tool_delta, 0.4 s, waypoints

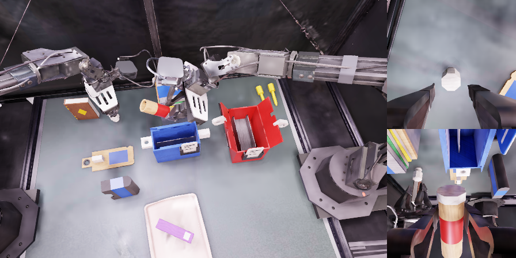R -66 534 309, -71 70 -10, 14 -1 -99, 29. L -258 657 393, 2 100 1, 53 0 -85, 40. Camera 732, 0 90 44, 100 0 0

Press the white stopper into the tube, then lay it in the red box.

R500499499500500499490 L497500504500500501501
